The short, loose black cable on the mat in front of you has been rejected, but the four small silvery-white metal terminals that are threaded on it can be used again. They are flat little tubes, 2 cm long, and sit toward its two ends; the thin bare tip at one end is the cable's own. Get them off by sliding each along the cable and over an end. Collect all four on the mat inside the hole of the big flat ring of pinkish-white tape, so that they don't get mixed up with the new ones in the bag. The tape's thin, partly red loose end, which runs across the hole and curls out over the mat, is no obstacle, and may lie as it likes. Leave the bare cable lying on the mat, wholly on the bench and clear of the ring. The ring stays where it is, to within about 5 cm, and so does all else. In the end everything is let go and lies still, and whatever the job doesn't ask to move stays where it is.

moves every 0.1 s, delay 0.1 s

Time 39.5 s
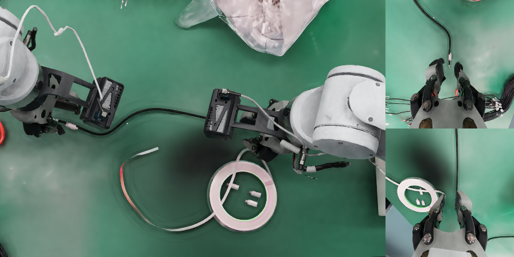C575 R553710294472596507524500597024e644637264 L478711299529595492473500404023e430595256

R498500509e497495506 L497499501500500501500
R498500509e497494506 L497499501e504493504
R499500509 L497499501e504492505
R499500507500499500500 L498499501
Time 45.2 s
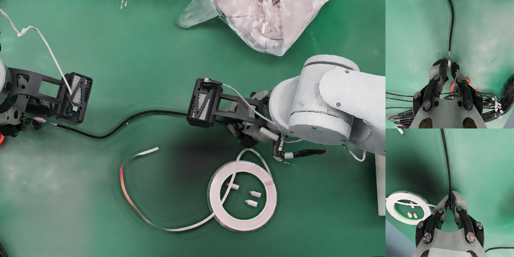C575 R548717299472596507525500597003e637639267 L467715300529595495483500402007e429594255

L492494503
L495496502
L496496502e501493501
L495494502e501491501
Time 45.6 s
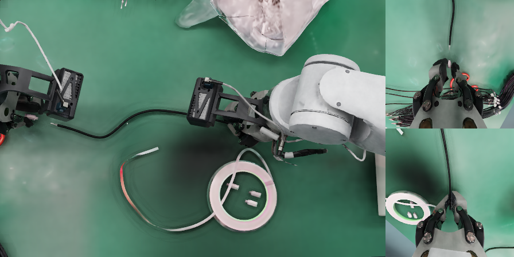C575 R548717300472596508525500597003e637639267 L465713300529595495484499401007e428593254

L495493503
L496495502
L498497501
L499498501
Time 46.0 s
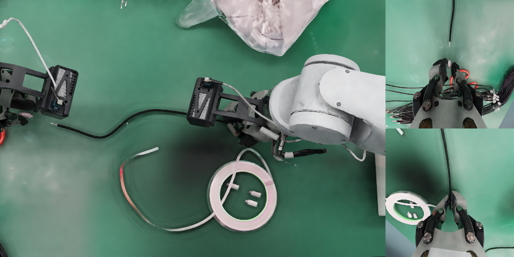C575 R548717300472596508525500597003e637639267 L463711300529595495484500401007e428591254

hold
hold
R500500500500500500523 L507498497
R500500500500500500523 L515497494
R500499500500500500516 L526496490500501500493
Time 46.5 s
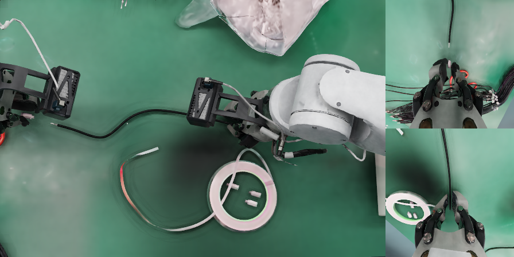C575 R548717300472596508525500597015e637639267 L465711299529596495484499401007e428591254

L532495489
L535495488501502499493
L534495488501503499493
R500499499 L535494487
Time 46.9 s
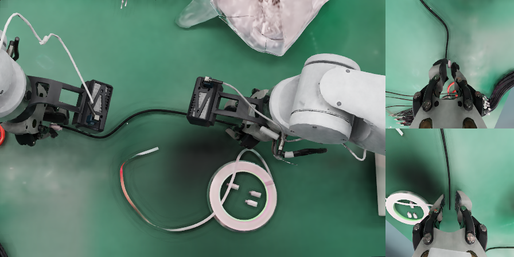C575 R548717300471596508525500597024e637639267 L476710295529596495483499401007e429590255

R501498499 L534494488500502500493
R501492500 L534496488
R502487500 L535497488501502500493
R501486501 L534498486
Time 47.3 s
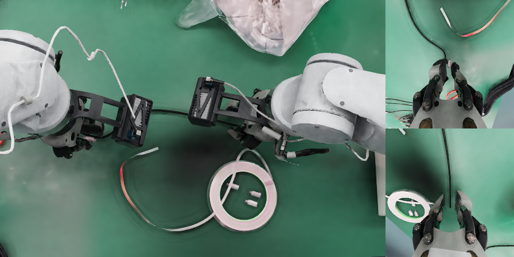C575 R549715299472596507525500597024e638638267 L490708290528596494481500402007e432589258

R509485502500500500536 L534499485500502499493
R517482502500500500536 L534500485500503499493e510509510
R521481504501500500524 L535500485e511511511
R512488502501500500506 L523500490
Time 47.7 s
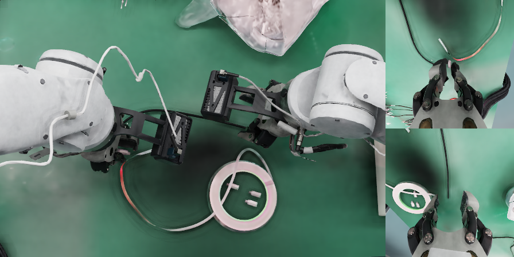C575 R553708300472596507525500597057e642635266 L503708285528596494479501402007e436591263

R516488502 L521500491499502500493
R525484502 L526501490
R532480505 L533500487
R521486503 L522500490
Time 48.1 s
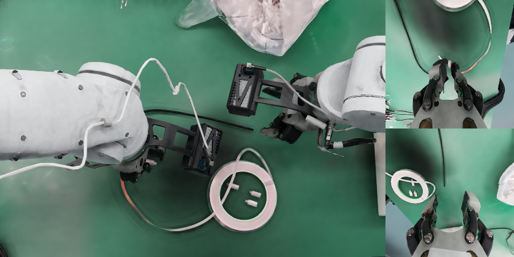C575 R562702301472596508525500597060e649631264 L513708282528596493478500403007e441594268

R520487503 L523500489500502499493
R525484502 L529500488
R531480505 L535500484500502500493
R519488503 L522500490e511511506
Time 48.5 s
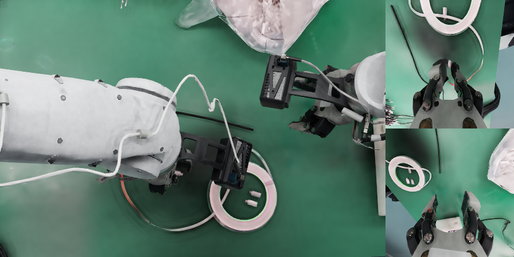C575 R572696303472596508525500597060e657626260 L524709278528596493476500403007e447596272

R519488503 L522500490500502499493e510512505
R525484502 L527500489
R531480506 L532500486499502500493
R519487504 L521500491
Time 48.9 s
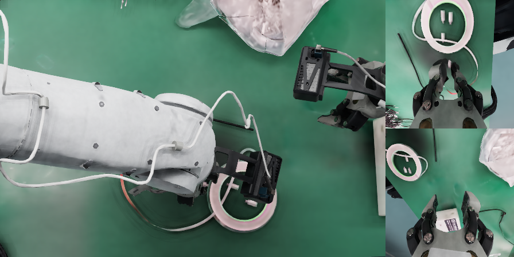C575 R581690304472596507524500597060e663622255 L534709273528596493474500403007e453600275

R512492502 L518503494
R509494500 L518505494
R510494501 L519505492
R508495501 L515504494e510512502
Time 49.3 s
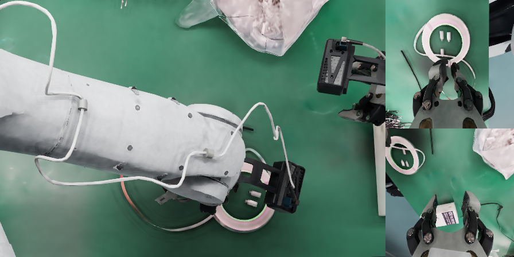C575 R587687305472596508525499597060e666619252 L542710271528596492473500404007e460604278

R504497500 L509502496e504509500
L506504498
Re501493502 L505507499
Re501493502 L504507499
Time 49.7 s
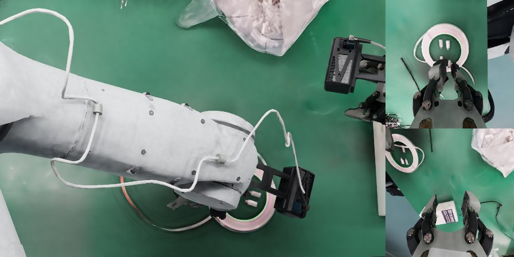C575 R588686305472596508525499597060e667618252 L545712269528596492473500404007e463607279

L504506498
L504507499500501500493
L502507499
L500506499
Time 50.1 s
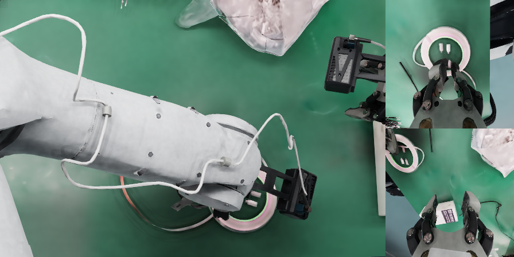C575 R588686305472596508525499597060e667617252 L547714269528596492472500404007e464609279

L500504499
L500502499
hold
hold
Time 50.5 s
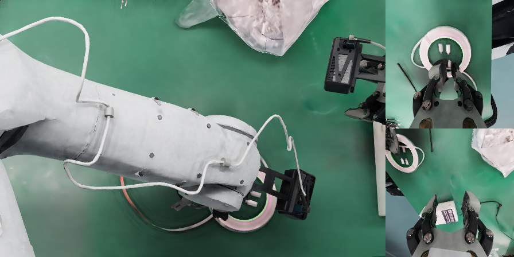C575 R588686305472596508525499597060e667616252 L547716269528596492472500404007e465609279

L500500499500500500514
L500500499500500500510
L500500499500500500507
hold
hold
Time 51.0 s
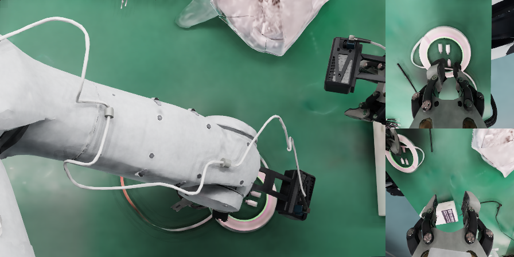C575 R588686305472596508525499597060e667616252 L547716269528596492472500404016e465609279

hold
L500497500
L500493500
L494482504500500500540
L488472507501499499540
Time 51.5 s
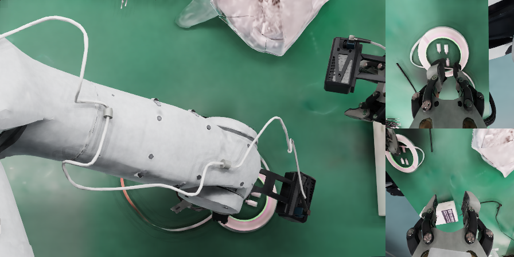C575 R588686305472596508525499597060e667616252 L546714268527596491472499404022e463608279

L479466511501499499530
L472465511500500500511
L468464514
L467464514e460477478
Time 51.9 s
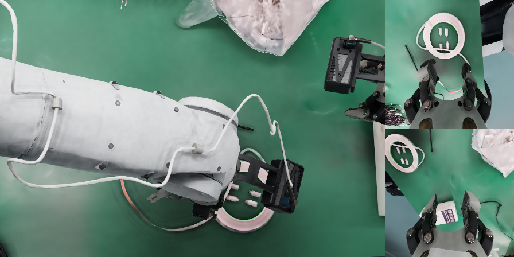C575 R588686305472596508525499597060e667616252 L537701271528596491472499404058e452598275

L467464514e460479474
L469464514
L477473512
L485482509
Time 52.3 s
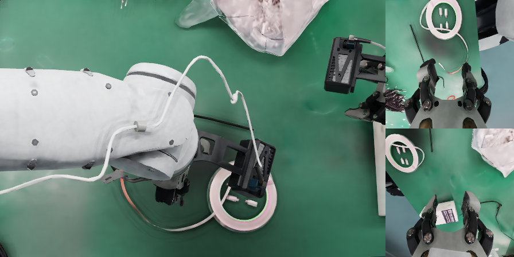C575 R588686305472596508525499597060e667616252 L523688275528596491472499404058e439590266

L494491504
L498496502
hold
hold
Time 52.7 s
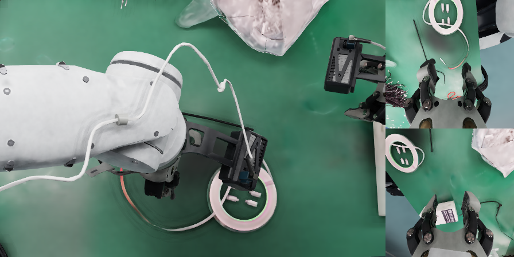C575 R588686305472596508525499597060e667616252 L520685276528596492472500404058e435588262

hold
hold
hold
hold
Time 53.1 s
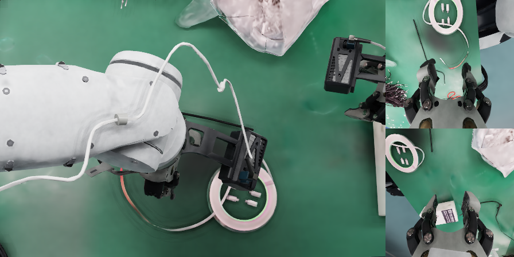C575 R588686305472596508525499597060e667616252 L520685276528596492472500404058e435588262

hold
hold
hold
hold
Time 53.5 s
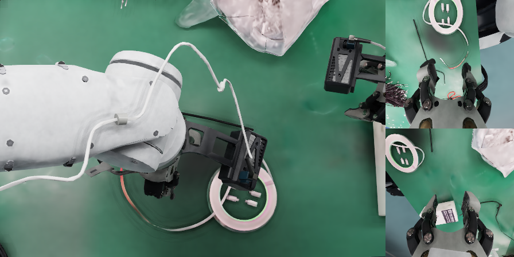C575 R588686305472596508525499597060e667616252 L520685276528596492472500404058e435588262

hold
hold
hold
hold
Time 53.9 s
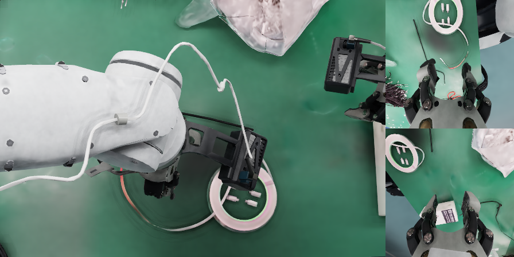C575 R588686305472596508525499597060e667616252 L520685276528596492472500404058e435588262

done
